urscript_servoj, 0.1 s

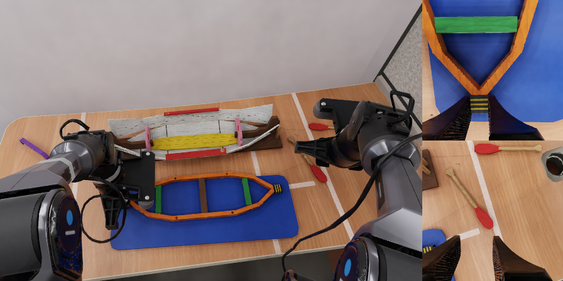R joints -28 75 -46 1 46 -10, 246 -279 121, 30 -15 -94, -30 -95 6, 33. L joints 4 94 -44 2 43 93, 251 167 23, 2 0 -100, -100 2 -2, 17. Camera -31 6 646, 56 -7 -83, -12 -99 0
servoj([-0.4875, 1.3105, -0.7998, 0.0179, 0.7945, -0.1819]) # right
rq_move(171) # right
servoj([0.0620, 1.6415, -0.7621, 0.0318, 0.7570, 1.6170]) # left
rq_move(211) # left

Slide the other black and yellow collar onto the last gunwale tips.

rq_move(168) # right
servoj([0.0703, 1.6409, -0.7543, 0.0186, 0.7526, 1.6318]) # left
rq_move(173) # left
